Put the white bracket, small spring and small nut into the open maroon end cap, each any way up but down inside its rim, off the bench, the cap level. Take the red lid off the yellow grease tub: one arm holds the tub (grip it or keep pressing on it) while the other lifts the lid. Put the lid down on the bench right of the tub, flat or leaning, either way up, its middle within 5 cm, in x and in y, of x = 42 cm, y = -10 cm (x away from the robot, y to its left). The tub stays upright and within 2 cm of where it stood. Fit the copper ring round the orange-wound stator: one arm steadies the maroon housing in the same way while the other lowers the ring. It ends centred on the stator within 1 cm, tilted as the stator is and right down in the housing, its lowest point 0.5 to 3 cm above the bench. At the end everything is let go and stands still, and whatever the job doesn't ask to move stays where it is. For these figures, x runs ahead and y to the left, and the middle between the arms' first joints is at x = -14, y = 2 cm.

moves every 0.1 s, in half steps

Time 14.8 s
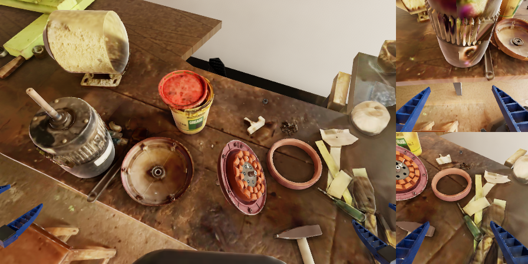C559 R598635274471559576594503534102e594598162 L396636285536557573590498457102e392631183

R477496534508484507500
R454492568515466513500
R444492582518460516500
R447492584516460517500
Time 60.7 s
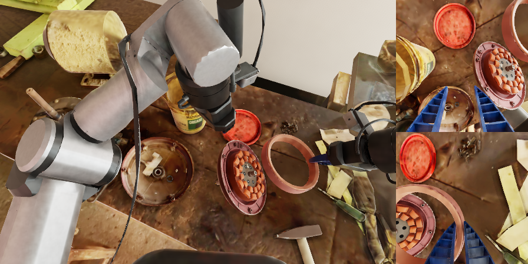C559 R576643308462588528591541496012e614572226 L511619322519598510567494426043e450581287

R446496471498504529490 L488494464472472486500
R438494469496504530490 L488498464472472484500
R436498469496502530490 L490500463473472481500
R437502473498502529490 L491502467475472479500e433514505
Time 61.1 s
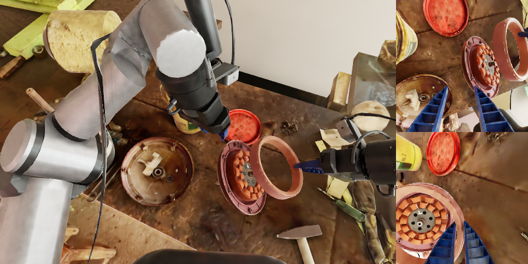C559 R565641304446579528582558494012e614569222 L509618316529596497578475442043e443582288

R446514479498502527490 L493506469478474476500e418516502
R455524483500500527490 L486512472481472478500
R465534491502498526490 L488516472482472475500
R472542494502498526490 L490514474484472473500
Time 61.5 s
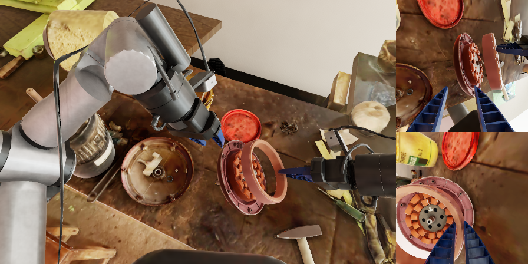C559 R555644302431566529569573497012e614571222 L508619309548588491581453465043e427588288

R487528497499500515490 L490516472484474473500e411544479
R497512495 L490516472483474471500e414544472
R497500497 L488518474484472473500
R495500497 L490518472484472473500
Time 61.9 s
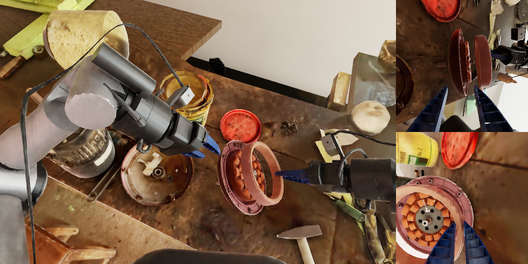C559 R554648301427562530564576497012e615574224 L507621303569572495572431491043e409598282

R495500497 L492512481491484486500
R495500497 L492508493
R495500497
R495500497
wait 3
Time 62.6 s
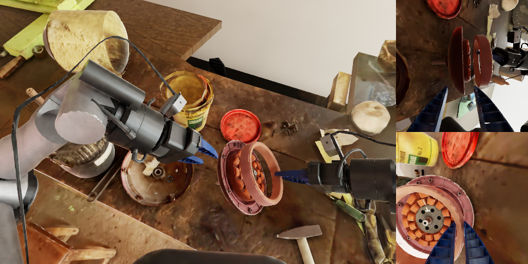C559 R553648301427562529564577497012e615574224 L506622302572570496569428496043e404602279

hold
L515520501
L527538502
L530544497498502498495
L526538498498502498495
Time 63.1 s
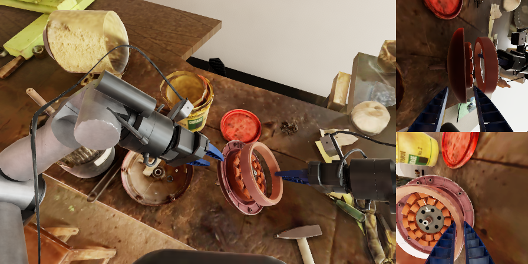C559 R553648301427562529564577497012e615574224 L511628302572569496569427496041e406605280

L522530497
L520522498
L512512497500500500494
L504506499500500500494
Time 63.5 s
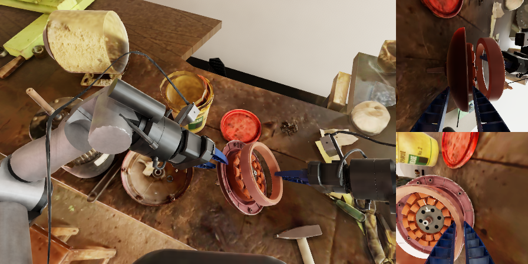C559 R553648301427562529564577497012e615574224 L514632302573569496569427496035e408607281

L500502500500500500488
L500502500500500502488
L500502500500500502488
L502502500500502500488
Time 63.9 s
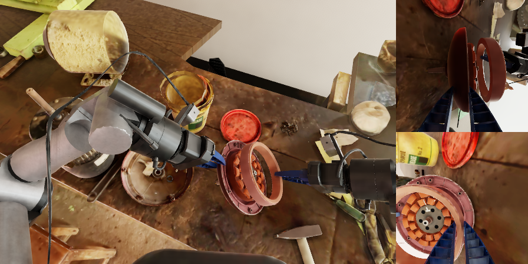C559 R553648301427562529564577497012e615574224 L514632302572569496569428496023e408607281

L502500500500502500488
L502500500500500500494
L502500498500500500494
L502500498500500500494
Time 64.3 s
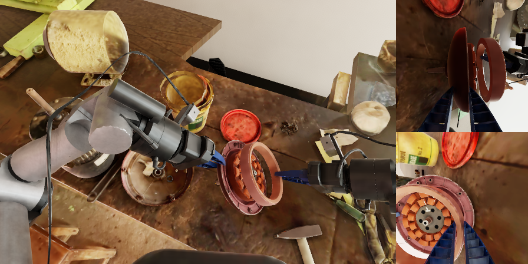C559 R553648301427562529564577497012e615574224 L514632302572569496569428496023e408607281

L502500498500500500504
hold
hold
hold
R498502502498498500490
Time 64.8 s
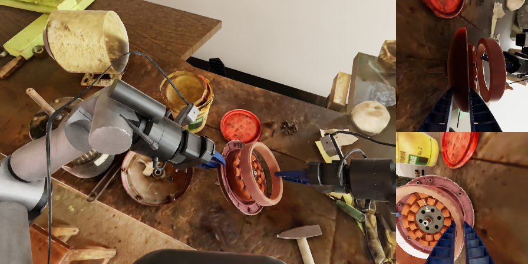C559 R553648301427562529564577497012e615574224 L514632302572569496569428496023e408607281

R495504505497496503490
R496506509497494503490
R496506509495494503490
R498500509
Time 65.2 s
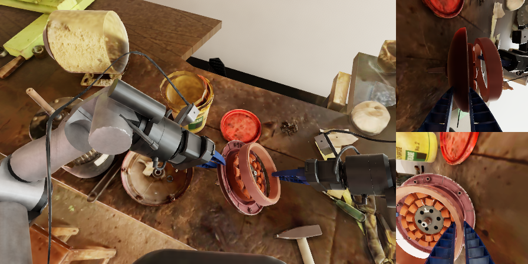C559 R551649302424561523562578496012e615578228 L514632302572569496569428496023e408607281

R501498506
R503498503
R503500503
R503500503
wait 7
R498502498503504497490
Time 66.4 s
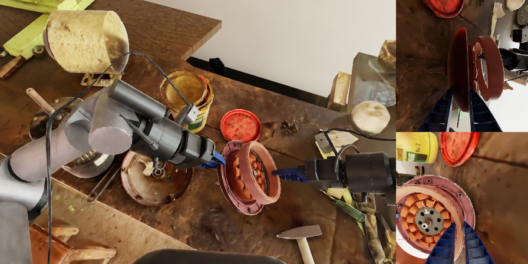C559 R552649303425561524562578496012e615578228 L514632302572569496569428496023e408607281

R496504499507506494490
R493506495505506495490
R493506495503506495490
R493510495
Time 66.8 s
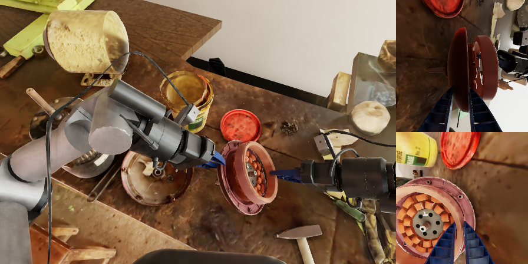C559 R550650303428563530565576497012e615576225 L514632302572569496569428496023e408607281

R493512495
R491512498
R491512498
R491512498
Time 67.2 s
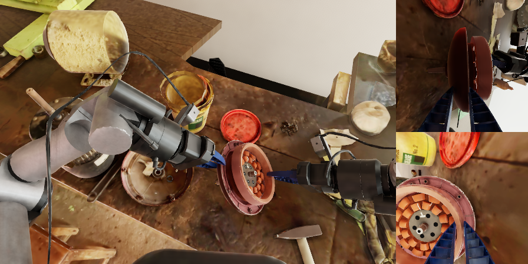C559 R549652303428563530565576497012e615576226 L514632302572569496569428496023e408607281

R491512498
R493508497500500500514
R497504497500500500507
R500504498
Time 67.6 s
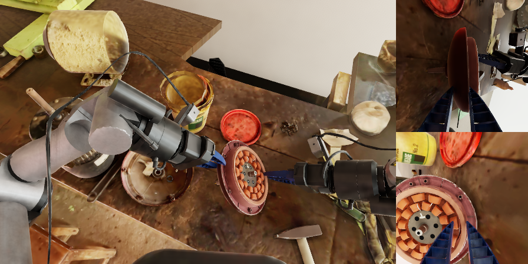C559 R547652303428562530565576497020e615577226 L514632302572569496569428496023e408607281

R502506498
R502506498
R503506497
R503506497
R503506497
R503506497
R503508497
R503506497
R512494497
R522484497
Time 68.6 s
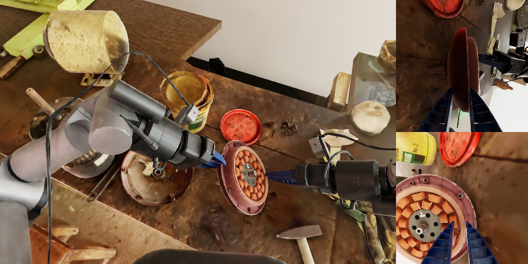C559 R548652302428563530565576497019e615576226 L514632302572569496569428496023e408607281

R531474499
R534470498
R541464499500502498511
R545458498500502498511
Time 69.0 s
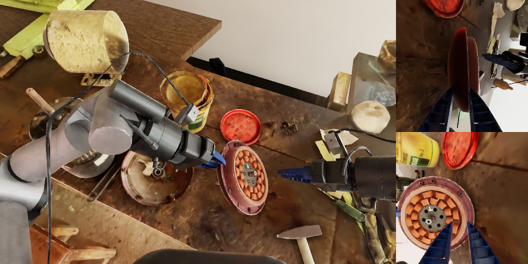C559 R556644301428563530565576497026e615572223 L514632302572569496569428496023e408607281

R527474502502502500506
R511494502
hold
R502504498
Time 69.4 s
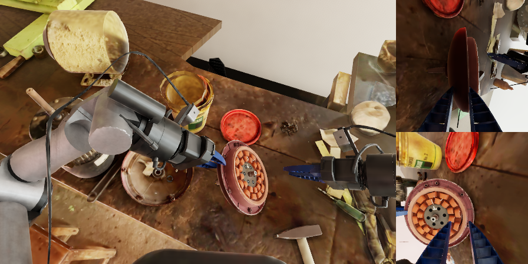C559 R558642302428563531565576497029e614570221 L514632302572569496569428496023e408607281

R502504498
R502504500
R502504500
R502504498
R502504498
R502504498
R502504498
R502504498
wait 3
R504492501 L502500500500502500520
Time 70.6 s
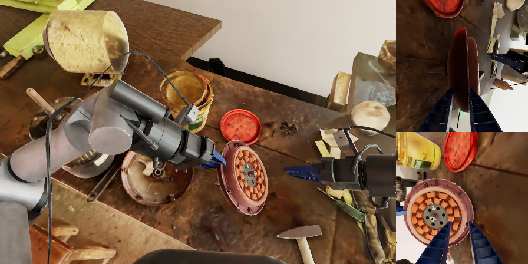C559 R558642301428563531565576497029e614570221 L514632302572569496569428496026e408607281

R510484500 L502500500500502500520
R513478501 L498500502500500500512
R513478503
R513478503 L480484504
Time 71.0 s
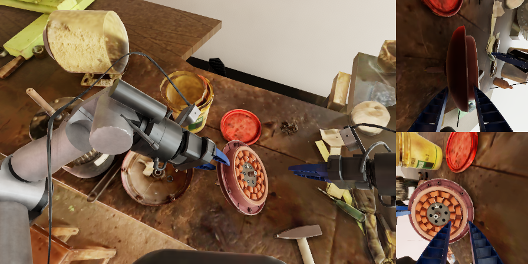C559 R561638301428563530565576497029e614569220 L514631302572569495569427496041e408607281

R515478501 L464468506
R515478501 L457460510
R513478501 L457460508
R507484503 L457460510
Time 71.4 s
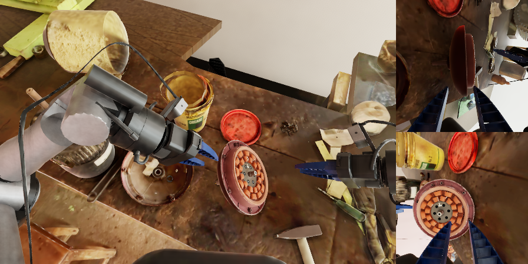C559 R563635301429563530565576497029e614568219 L506624302572569494569427496041e404603279

R503492503 L457460510
R500496502 L473474508
L489490507
L497500503
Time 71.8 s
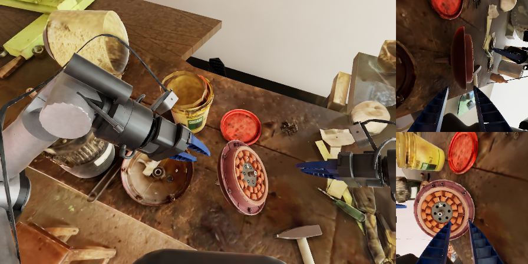C559 R563634301429563531565576497029e613567219 L502620302572569495569427496041e401601278

L497500503
L497500503
L497500503
L497500505
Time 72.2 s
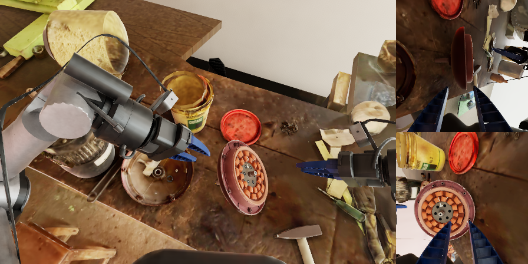C559 R563634301429563531565576497029e613567219 L502620302572569495569427496041e401601277

L497500503
L497500503
L497500503
hold
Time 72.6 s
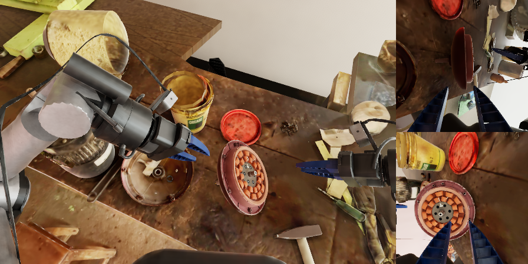C559 R563634301429563531565576497029e613567219 L502620303572569495569427496041e401601277

hold
hold
hold
hold
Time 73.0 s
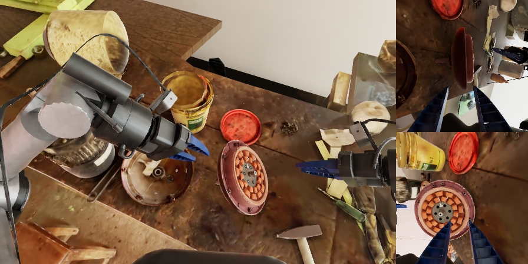C559 R563634301429563531565576497029e613567219 L501620303572569495569428496041e401601277

done
